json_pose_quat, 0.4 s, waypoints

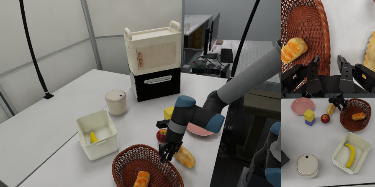R 411 230 74, 14 38 -92, -33 -85 -40, 38. Camera 170 690 758, 51 -68 -53, -83 -55 -10
{"arm": {"position": [0.411, 0.230, 0.074], "rotation": [0.202, -0.962, 0.179, -0.036], "gripper": 0.038}}

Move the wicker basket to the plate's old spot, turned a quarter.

{"arm": {"position": [0.416, 0.237, 0.056], "rotation": [0.200, -0.963, 0.178, -0.036]}}
